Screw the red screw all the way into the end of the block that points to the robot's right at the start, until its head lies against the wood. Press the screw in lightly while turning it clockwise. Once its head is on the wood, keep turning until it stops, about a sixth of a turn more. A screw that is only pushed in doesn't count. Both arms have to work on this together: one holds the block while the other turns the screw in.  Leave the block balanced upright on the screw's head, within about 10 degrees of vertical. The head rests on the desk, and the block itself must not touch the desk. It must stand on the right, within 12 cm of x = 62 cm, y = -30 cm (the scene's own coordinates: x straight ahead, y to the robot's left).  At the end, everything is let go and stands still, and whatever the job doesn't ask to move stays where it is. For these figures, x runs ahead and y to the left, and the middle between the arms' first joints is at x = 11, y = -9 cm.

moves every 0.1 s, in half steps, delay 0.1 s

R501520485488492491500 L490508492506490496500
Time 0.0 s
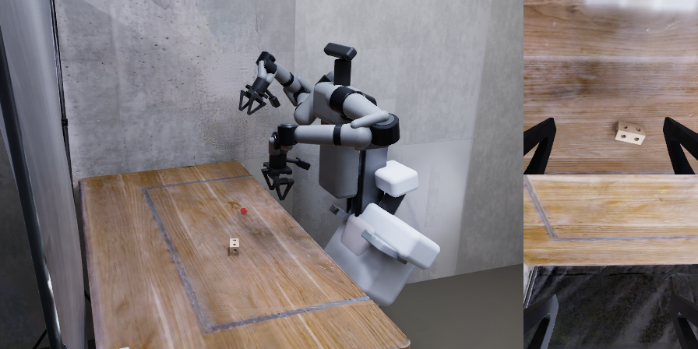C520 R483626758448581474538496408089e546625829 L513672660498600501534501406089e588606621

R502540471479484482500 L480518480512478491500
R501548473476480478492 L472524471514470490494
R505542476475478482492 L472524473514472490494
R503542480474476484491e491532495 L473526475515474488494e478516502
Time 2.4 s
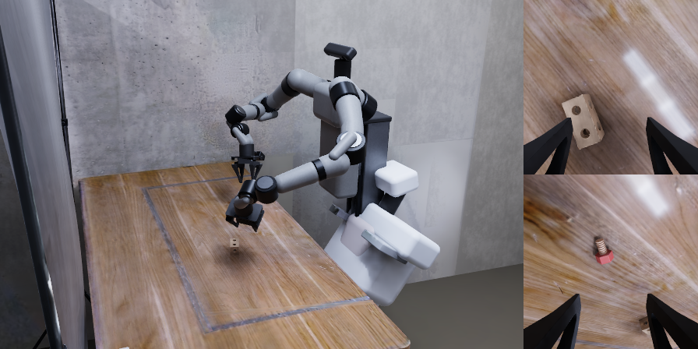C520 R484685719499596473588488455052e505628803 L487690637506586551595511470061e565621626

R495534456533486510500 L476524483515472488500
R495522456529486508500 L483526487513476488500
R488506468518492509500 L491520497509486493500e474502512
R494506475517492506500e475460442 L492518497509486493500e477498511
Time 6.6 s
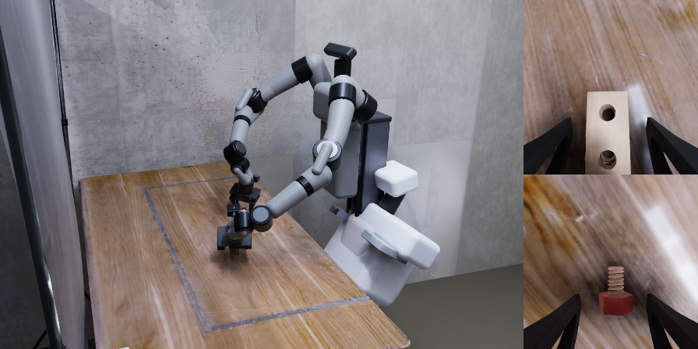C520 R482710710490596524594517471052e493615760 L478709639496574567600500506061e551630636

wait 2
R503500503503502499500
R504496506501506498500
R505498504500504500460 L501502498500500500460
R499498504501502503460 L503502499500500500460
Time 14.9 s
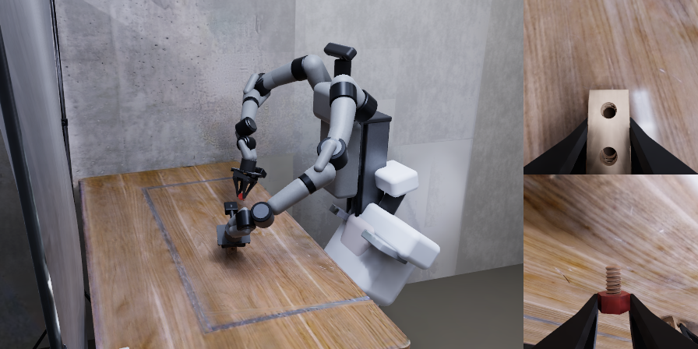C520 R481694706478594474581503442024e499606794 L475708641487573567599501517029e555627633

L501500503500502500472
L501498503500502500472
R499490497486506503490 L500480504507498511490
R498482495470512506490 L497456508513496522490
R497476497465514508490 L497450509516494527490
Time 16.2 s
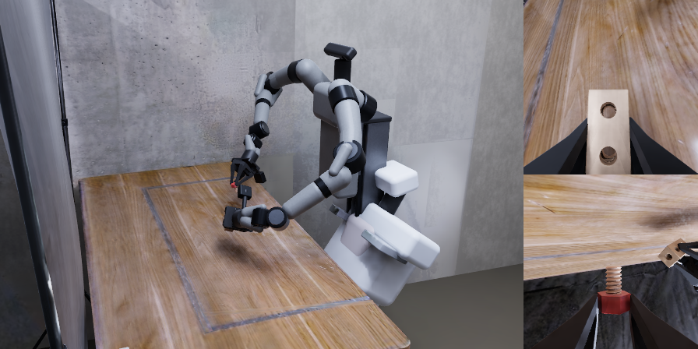C520 R474678700453557432568474431024e510609810 L473691655455540580587539530029e567630629

R496478482464512506490 L493480549516496527490
R497482480464512506490 L493480549516496527490
R496486477464512506490 L491474548517496530490
R494490475462510505490 L490472543517494530490
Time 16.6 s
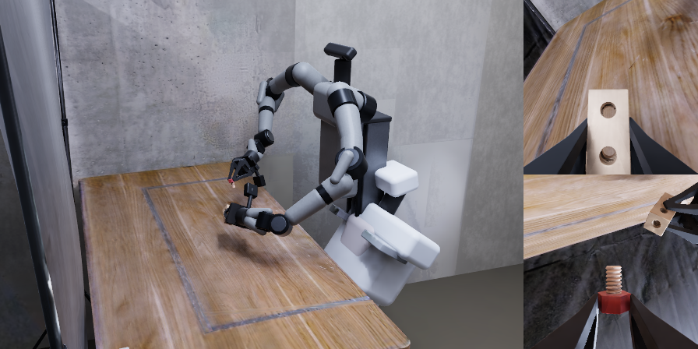C520 R472673697444535425564460434024e511617810 L472688664446523581578551537029e568635631

R493488472461510507490 L493474542517494530490
R494492470461512507490 L494470538517496530490
R499496468462510505490 L496468533517496528490
R502502477478506502490 L497476520513498517490e505530515
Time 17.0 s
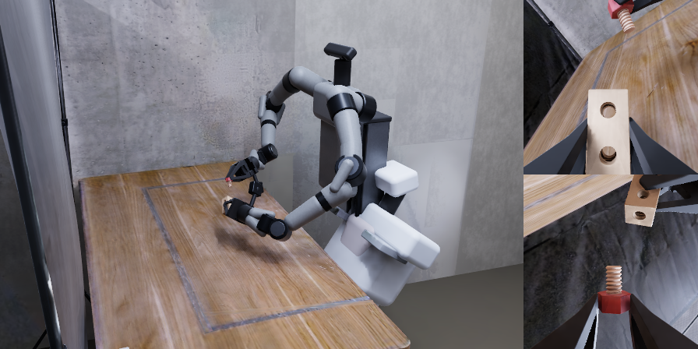C520 R470671692437510423562447442024e512630806 L471683670441503581565560546029e569642634

R502502477478506502490 L498488510506500507490e505516508
R498500476473508505490 L499494504
R503506475476508502490 L499494502
R508508479483504500490 L497494501
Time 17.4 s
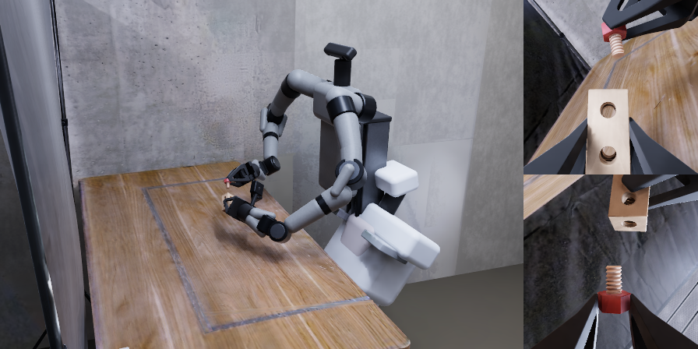C520 R470672688433497426560440448024e513641801 L471683671441500581564561547029e569644635

R500502483484504503490e497524469 L497494501
R499502487486504503490e493518468 L499494502
R504504482489502500490 L499496502
R499498485487502500490
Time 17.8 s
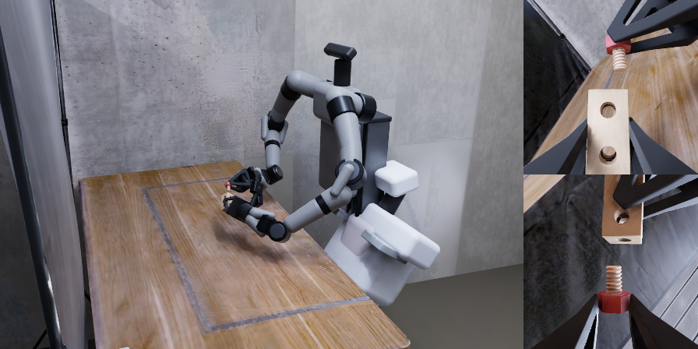C520 R470672686431489428561437452024e514646796 L471682672441499581564561547029e569644635

R501502485487504500490
R500506489489504500490
R503504492494502500490e492504480
R501500496e488494487
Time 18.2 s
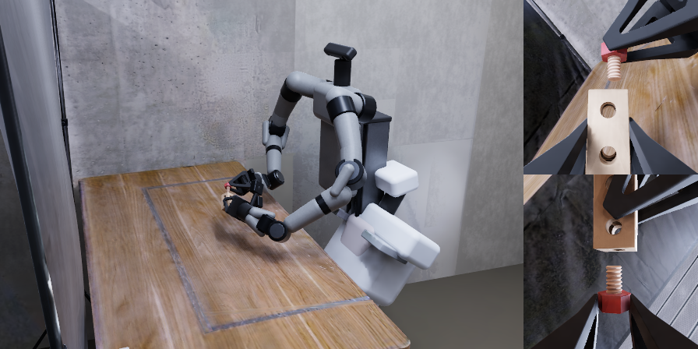C520 R470673685430484431560434455024e515650793 L471682672441499581564561547029e569644635

R500498494
R498496495
R497498497
hold
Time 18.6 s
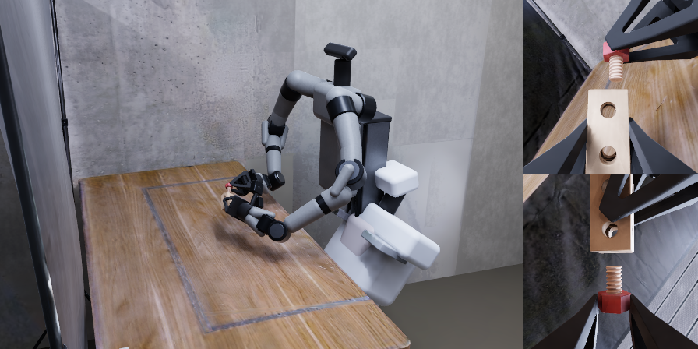C520 R470673684430484430560434455024e514649792 L471682672441499581564561547029e569644635

hold
hold
hold
hold
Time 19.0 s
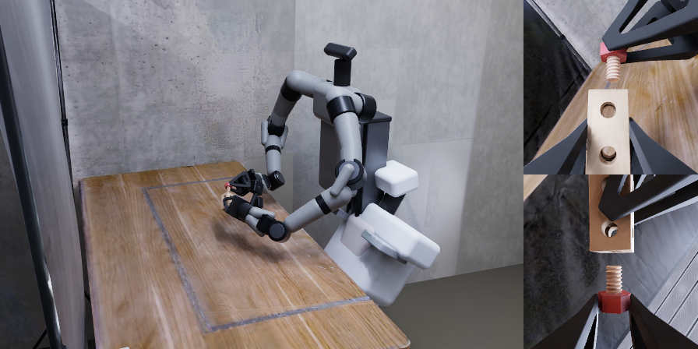C520 R470673684430484430560434455024e514649791 L471682672441499581564561547029e569644635

R498502499
R496504499
R497504497
R500504494e489492490
R500502494e486490486
R503500492
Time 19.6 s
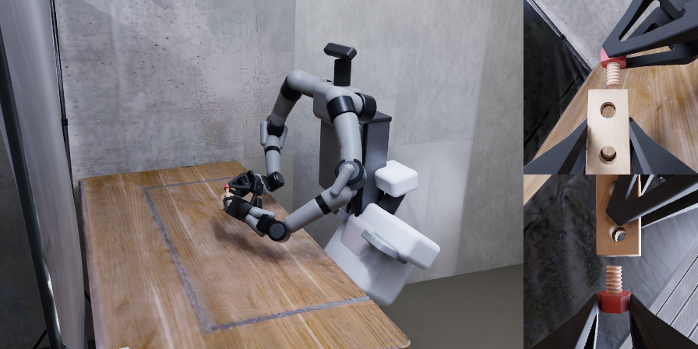C520 R469674684430484431560434455024e513649790 L471682672441499581564561547029e569644635

R502498494
R503500497
hold
hold
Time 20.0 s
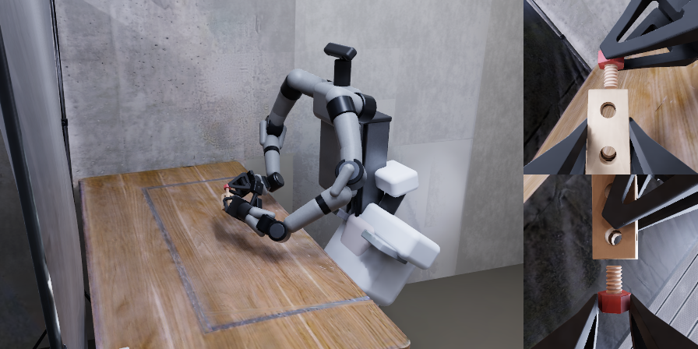C520 R469674683430484430560434455024e512648789 L471682672441499581564561547029e569644635

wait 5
R498500499
hold
hold
hold
hold
R499500497
R500504496
R502506494
R501508496
R503506497e491494488
R503508499e490492488
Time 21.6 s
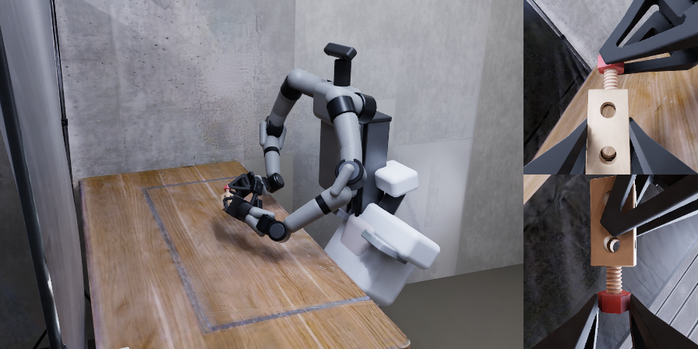C520 R469674682430483431560434455024e512649788 L471682672441499581564561547029e569644635

R502510494
R500508494
R501510492
R500512489
